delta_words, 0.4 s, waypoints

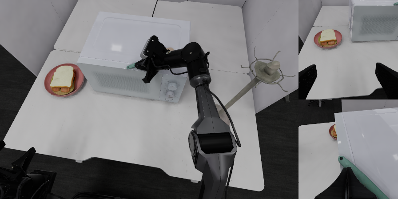R -40 508 386, -78 56 27, 33 2 94, 0. L -410 516 79, 20 47 86, 98 -3 -21, 100. Camera 783, 0 90 43, 100 0 0

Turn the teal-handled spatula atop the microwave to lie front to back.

R down 10 near 2 tipaway 0
